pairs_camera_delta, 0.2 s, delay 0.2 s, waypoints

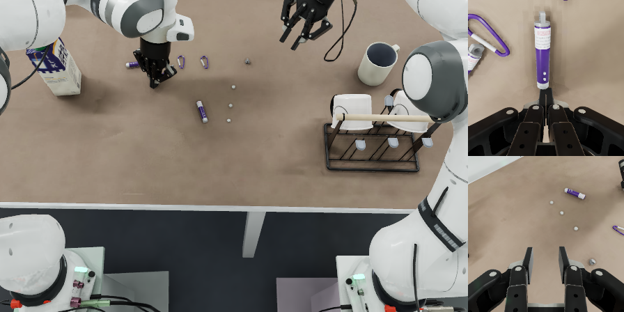R 137 -283 1056, -51 78 36, -74 -61 27, 33. L -216 -196 1154, -17 59 79, 80 55 -23, 3. Camera 998, 1 -40 -91

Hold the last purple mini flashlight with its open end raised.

R: position x=+0 y=+0 z=+0 rotation rx=+0.1 ry=+0.1 rz=+0.1 grip=-1 | L: position x=+2 y=-5 z=+5 rotation rx=+0.0 ry=+0.2 rz=+0.3 grip=-1
